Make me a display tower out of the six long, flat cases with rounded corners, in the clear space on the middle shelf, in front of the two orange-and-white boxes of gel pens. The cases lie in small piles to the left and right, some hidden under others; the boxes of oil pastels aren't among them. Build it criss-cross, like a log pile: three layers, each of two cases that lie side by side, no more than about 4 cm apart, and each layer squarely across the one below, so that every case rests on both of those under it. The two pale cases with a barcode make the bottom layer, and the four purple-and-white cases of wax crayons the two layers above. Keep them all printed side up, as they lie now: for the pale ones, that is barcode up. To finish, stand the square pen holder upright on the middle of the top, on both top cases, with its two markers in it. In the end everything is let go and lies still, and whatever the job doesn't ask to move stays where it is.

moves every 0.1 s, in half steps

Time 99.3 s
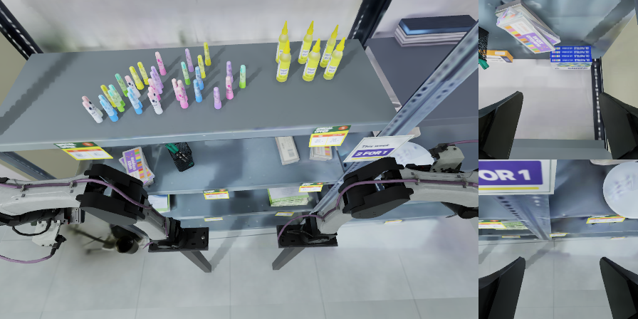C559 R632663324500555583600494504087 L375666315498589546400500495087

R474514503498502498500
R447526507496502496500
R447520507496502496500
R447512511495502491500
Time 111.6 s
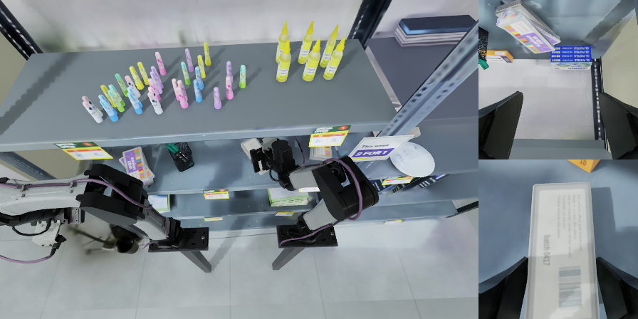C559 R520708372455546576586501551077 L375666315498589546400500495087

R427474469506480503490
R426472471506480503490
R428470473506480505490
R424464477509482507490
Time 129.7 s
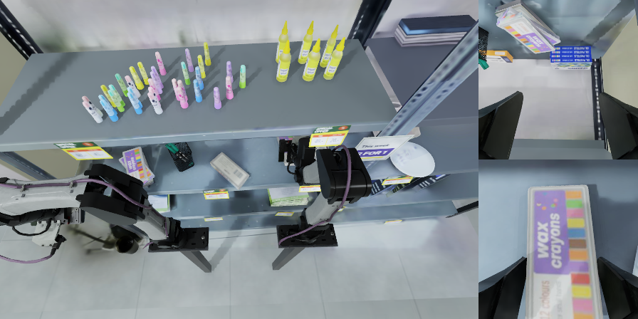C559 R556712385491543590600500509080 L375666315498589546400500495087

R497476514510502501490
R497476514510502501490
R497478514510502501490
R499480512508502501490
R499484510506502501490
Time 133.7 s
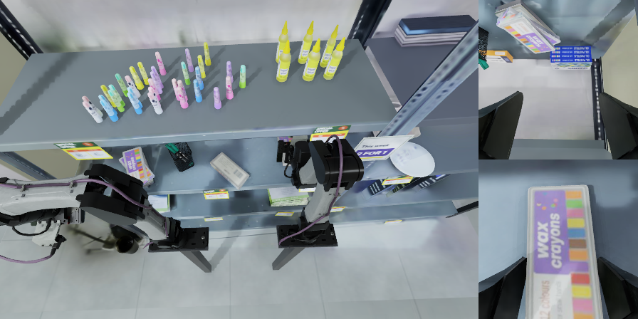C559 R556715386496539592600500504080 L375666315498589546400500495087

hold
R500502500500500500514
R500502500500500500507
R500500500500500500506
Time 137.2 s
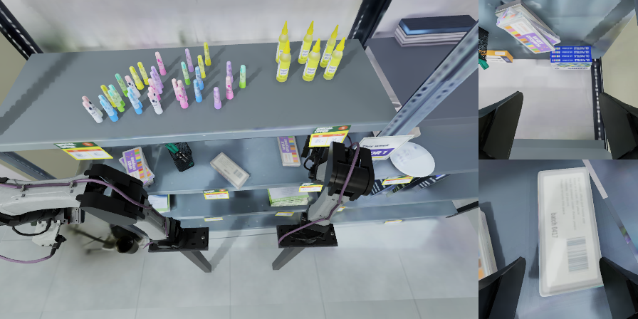C559 R587712385525541588596501472086 L375666315498589546400500495087

R506484517504494496500
R506484517504494496500
R504484517504496496500
R501488510
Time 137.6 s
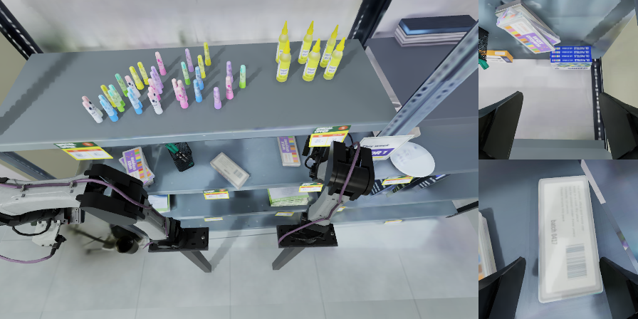C559 R588710386524540589596501474086 L375666315498589546400500495087

R500496504
hold
hold
hold
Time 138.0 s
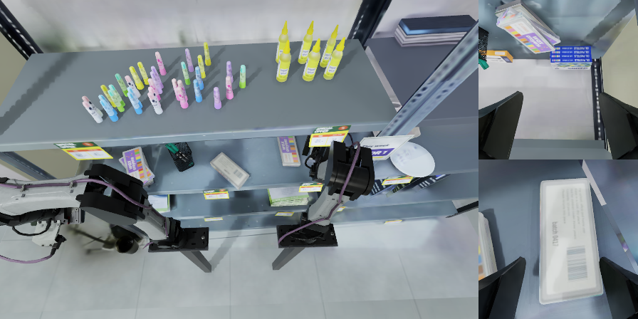C559 R588710387523539589597500475086 L375666315498589546400500495087

hold
R512492503500496502500
R522484504500492502500
R518490504500492500500
R502502500498492500500
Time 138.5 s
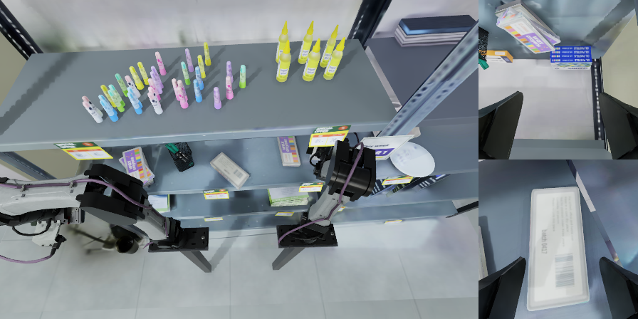C559 R592708388523538590597500475086 L375666315498589546400500495087

R488508497498492502500
R490508497
R492508497
R492508497
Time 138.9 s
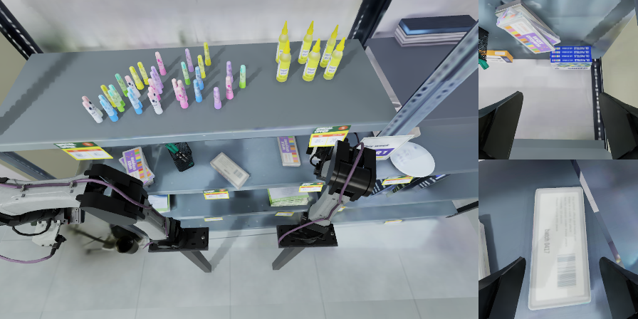C559 R591708388520538590598501478086 L375666315498589546400500495087

R492506497
R492506497
R494506495
R496506496
R498506496
R498506496
R498506496
R498506496
R498506496
R498506496
R498506496
R498506496
R498506496
R498504496
R498504496
R498504496
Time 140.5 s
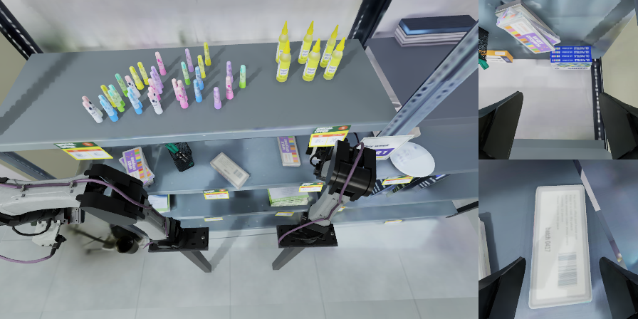C559 R591709387520539590598501478086 L375666315498589546400500495087

hold
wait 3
R500506502
R498514502
R498518502500498498500
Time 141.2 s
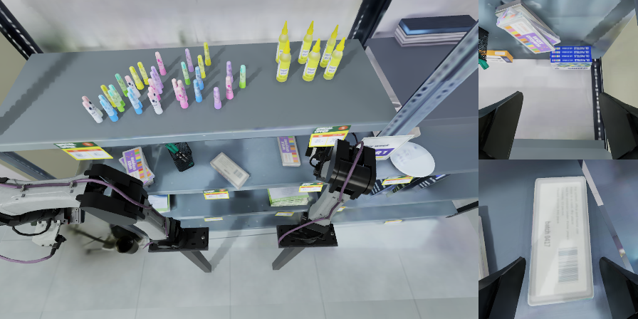C559 R590712386519542589598501478086 L375666315498589546400500495087

R499510506
R501498512508498497500
R503494514513498495500
R503494514513498495500
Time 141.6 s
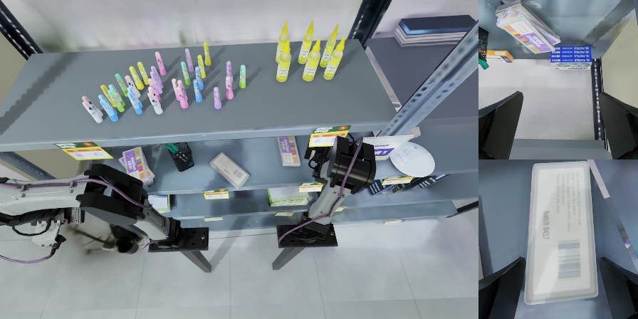C559 R590716386519544588598502478086 L375666315498589546400500495087

R503488514511498495500
R503482514510498497500
R501482512508498497500
R501482512508500497500
R503482510508500497500
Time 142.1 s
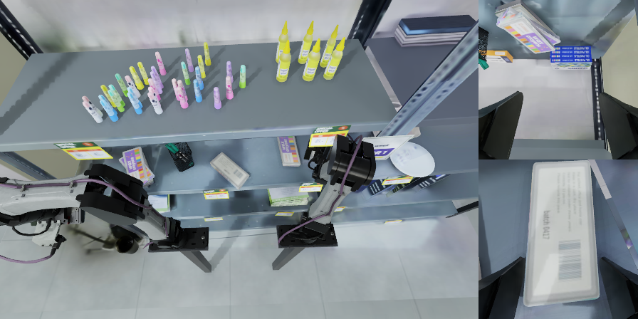C559 R590717386519543588598501479086 L375666315498589546400500495087

R503482510508500497500
R501484510508500497500
R501488508506500497500
R499492506
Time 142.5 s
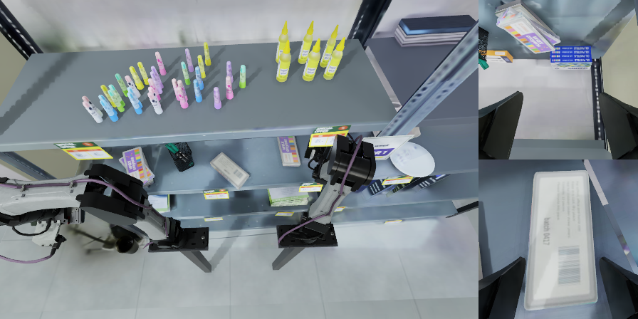C559 R591715387519539590598501479086 L375666315498589546400500495087

hold
hold
hold
hold
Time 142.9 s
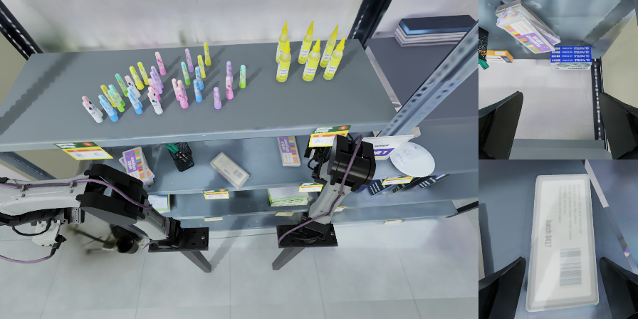C559 R590714388519539590598501479086 L375666315498589546400500495087

R502504498
R502502498
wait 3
R500500498500500500476
R500500498500500500476
R500500498500500500485
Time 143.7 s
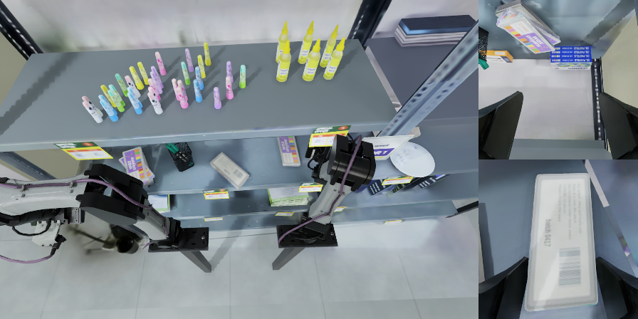C559 R590715387519539590598501479077 L375666315498589546400500495087

R500502498500500500486
R500502498500500500486
R500502498500500500486
R502502500
R502502500
R502484500
R502470500
R490446495500496500490
R481424492500494500490
R454424494502484500490
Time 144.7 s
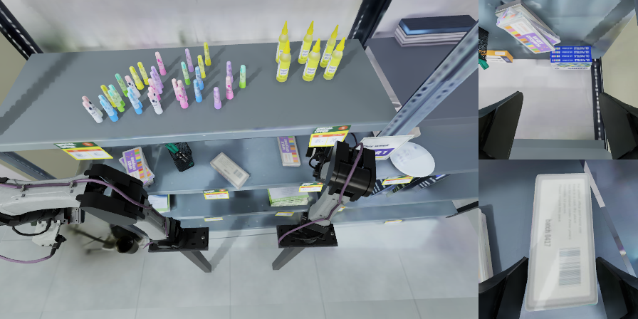C559 R589708386518539590598500480077 L375666315498589546400500495087

R428442495502474500490
R416468494498468502490
R407486489496464504490
R403490487498462504490
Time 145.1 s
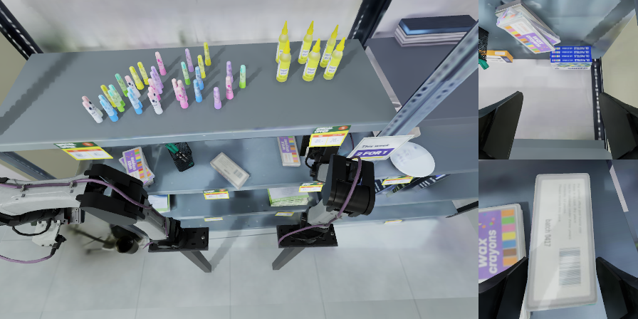C559 R578704385506540591600500494077 L375666315498589546400500495087

R406486491502464502490
R404482493504462502490
R404478493506462501490
R414474494506464501490
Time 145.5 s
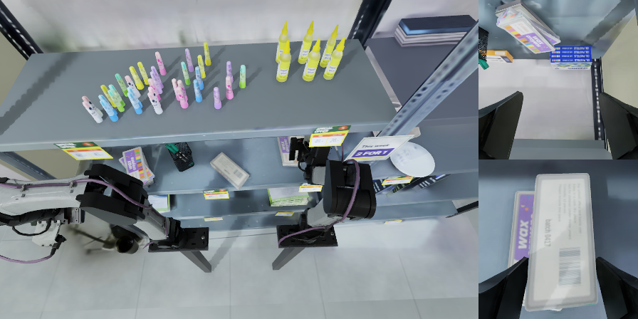C559 R563706383489542590599501512077 L375666315498589546400500495087

R410474493506462501490
R408474491506460503490
R416476492506464503490
R413474489508462503490
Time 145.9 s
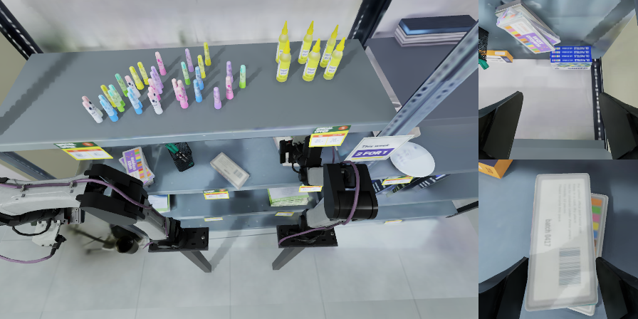C559 R551706381474542587596501529077 L375666315498589546400500495087

R409472489508462503490
R415472490508464503490
R411470489510462505490
R408468491512462505490
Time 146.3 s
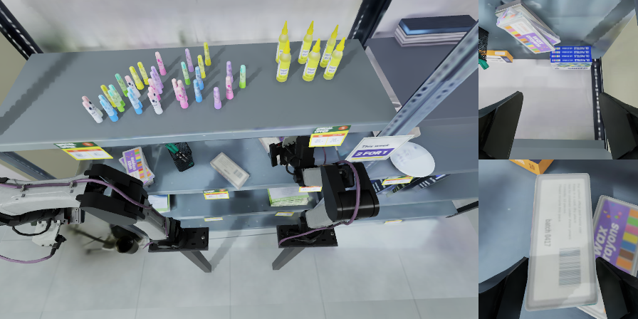C559 R539705378459542581589501545077 L375666315498589546400500495087

R412466493512464505490
R406468495514464505490
R412466499514466505490
R413464504516466506490
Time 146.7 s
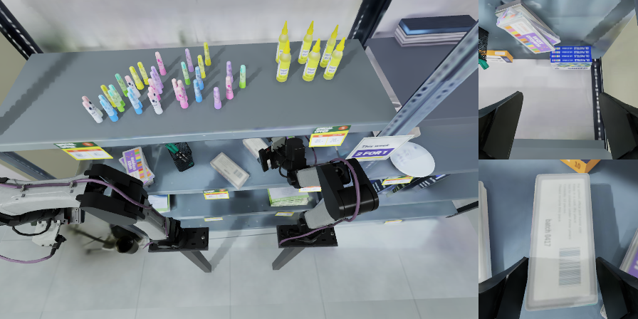C559 R527707374446543572581502559077 L375666315498589546400500495087

R434456514517474508490
R448460519517480508490
R454466520515484508490
R454472518513484507490
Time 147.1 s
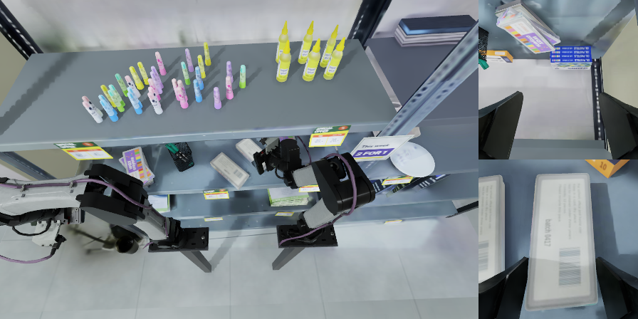C559 R521710372441544567576502565077 L375666315498589546400500495087

R456472518513484507490
R462468520513486507490
R464464523515488508490
R464462523515488510490
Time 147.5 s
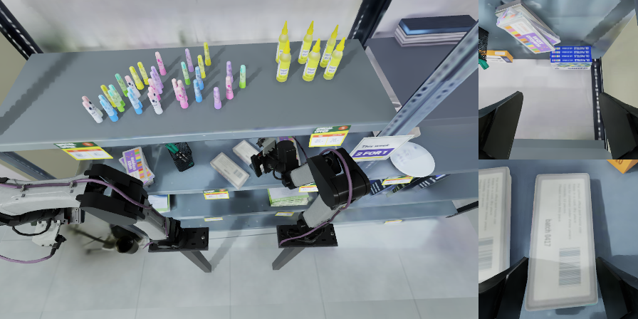C559 R519712371438545565573503568077 L375666315498589546400500495087

R464464521513488509490
R464466521513488509490
R466466519511488507490
R470466519511490507490
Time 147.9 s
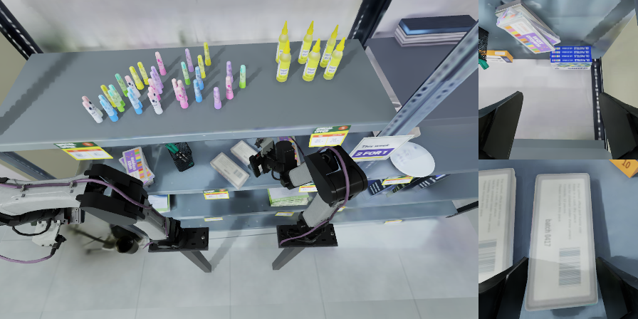C559 R517713371437544564572502570077 L375666315498589546400500495087

R474464520511490507490
R476464520511492507490
R476464520511492507490
R478464520511492507490
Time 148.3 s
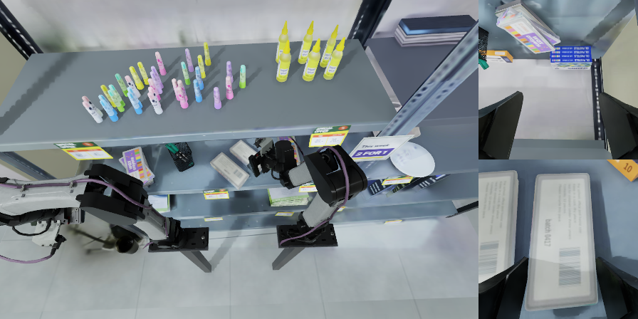C559 R516712372436543563571502571077 L375666315498589546400500495087

R480468516509494507490
R487478511508496505490
R494488503
R498494502
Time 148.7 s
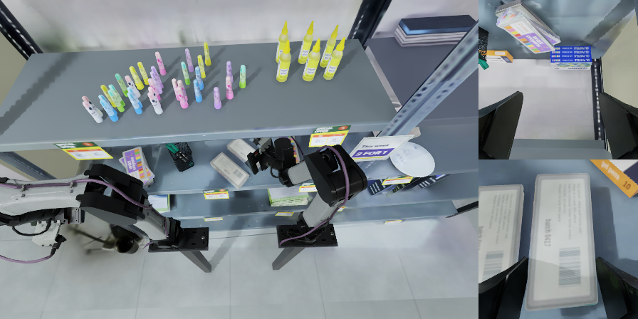C559 R514709373433540563569501573077 L375666315498589546400500495087

R500494504
hold
hold
hold
R502510502
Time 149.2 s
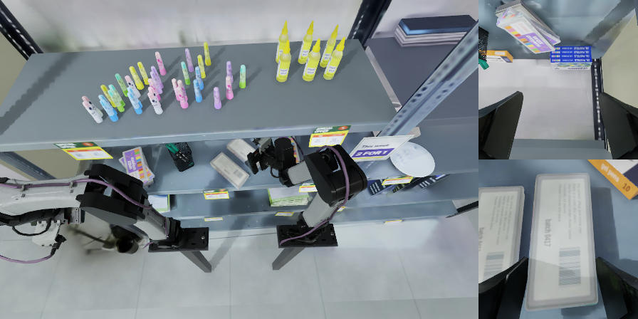C559 R514709373433539563569501573077 L375666315498589546400500495087

R502518502500500500490
R502526500
R502528498498498500490
R504520498
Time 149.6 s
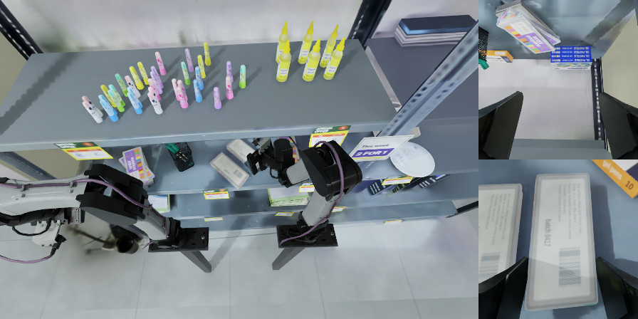C559 R513711374432539562568501573077 L375666315498589546400500495087

R504518496
R506520497
R507526495
R509526493
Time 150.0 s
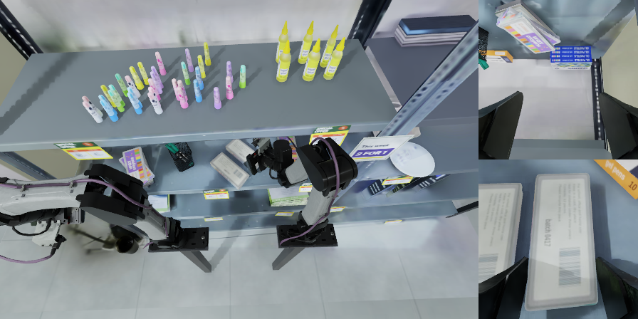C559 R512713374431538562567501574077 L375666315498589546400500495087

R509522491
R511514491
R511516491
R511518489
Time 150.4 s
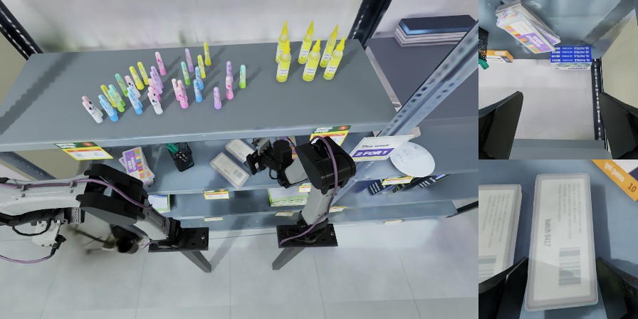C559 R512713375431537563567500574077 L375666315498589546400500495087

R511518487494502497490
R509518487494500497490
R507516487
R505512492
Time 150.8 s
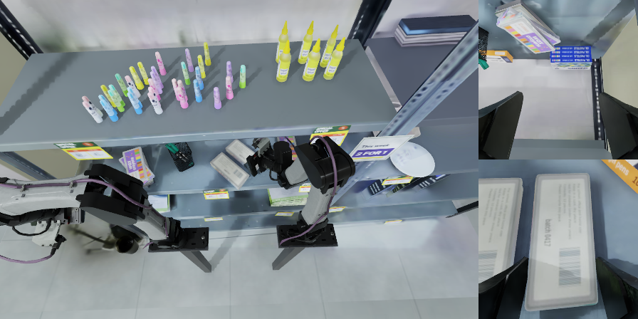C559 R513714374431538562567501574077 L375666315498589546400500495087

R504506496
R504504498
R504504498
R504504498
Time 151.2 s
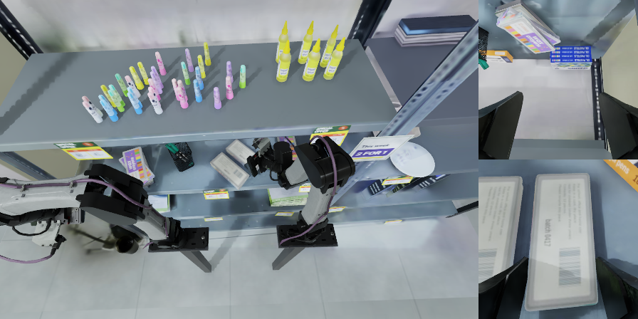C559 R513715373431538562567501574077 L375666315498589546400500495087

R502504498
R502504498
R502504498
R502504498
R502504498
R500504498
R500504498
R502504498
R502504498
R500504498
R500504498
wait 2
R500504498498502500514 L489506505499508514500
R502504498498502500511 L481510510497518526500
R502502498498502500509 L470514515496526538500
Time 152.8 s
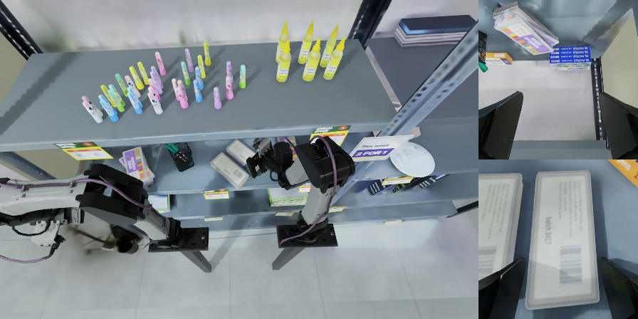C559 R513715373431539561567501574086 L374667315496589546400496498087

L468514519495532548500
R500498504 L472514519495536552500
R500498504 L476514520493538554500
R500498504 L478514520493540554500
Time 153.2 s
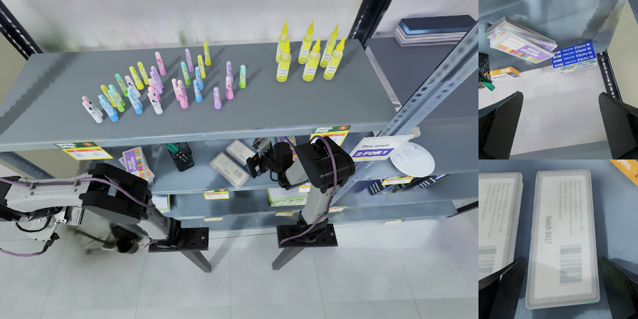C559 R513715373431539561567501574086 L372670319487588546403479514087

R500496504 L478516520491542553500
R506476499 L478518518491542553500
R511452491 L476518518491542555500
R525434486502502500500 L476520516491540555500
